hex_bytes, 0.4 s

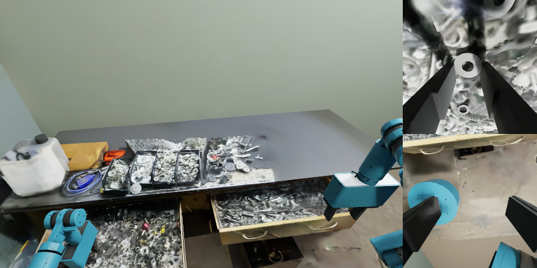R 413 525 323, 1 100 -1, 100 -1 4, 72. L -454 883 361, 9 99 5, -3 -5 100, 27. Base. Camera 707, 0 58 81, 100 0 0

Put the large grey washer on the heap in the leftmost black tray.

8008008008008008000007E97F475080A800803A4A800800800
